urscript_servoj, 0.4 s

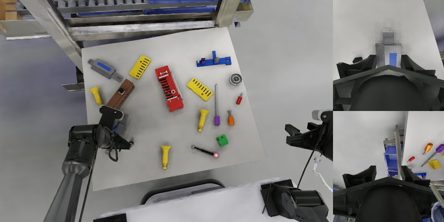R joints -12 46 -42 3 56 -5, 206 -325 146, 56 -6 -82, 10 99 0, 54. L joints -10 93 -57 -3 52 23, 299 237 24, 11 -7 -99, 51 86 0, 44. Camera 161 84 750, 27 -6 -96, -19 -98 1
servoj([-0.2091, 0.8105, -0.7338, 0.0592, 0.9861, -0.0871]) # right
rq_move(93) # right
servoj([-0.1701, 1.6213, -0.9957, -0.0605, 0.9132, 0.3950]) # left
rq_move(121) # left

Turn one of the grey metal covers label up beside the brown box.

rq_move(97) # right
servoj([-0.1727, 1.6389, -0.9730, -0.0607, 0.8723, 0.3857]) # left
rq_move(255) # left
